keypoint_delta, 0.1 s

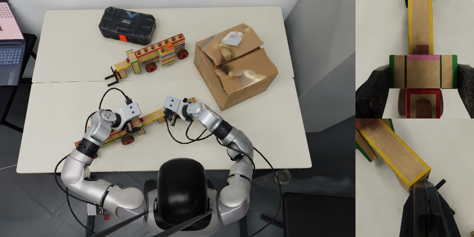R -57 939 344, -74 64 21, 26 -1 96, 0. L -172 914 297, 50 84 23, 41 0 -91, 63. Camera 1034, -1 95 32, 100 1 0

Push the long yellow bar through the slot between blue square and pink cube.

R489498494498499497498499497 L500500500483500537516500463
